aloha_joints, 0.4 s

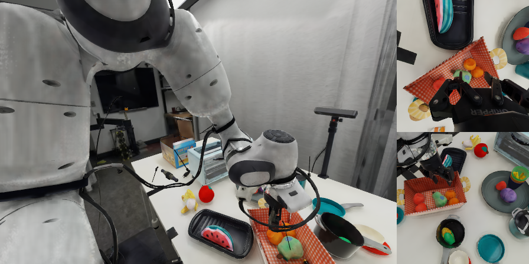R joints 10 14 -16 -139 34 163 30, 528 -69 126, 21 8 -97, 89 40 23, 66. Camera 110 -280 590, 52 80 -29, 82 -56 -9
[0.176, 0.244, -0.276, -2.430, 0.592, 2.838, 0.523, 0.75]

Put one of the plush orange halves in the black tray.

[0.143, 0.315, -0.223, -2.402, 0.685, 2.875, 0.452, 0.75]
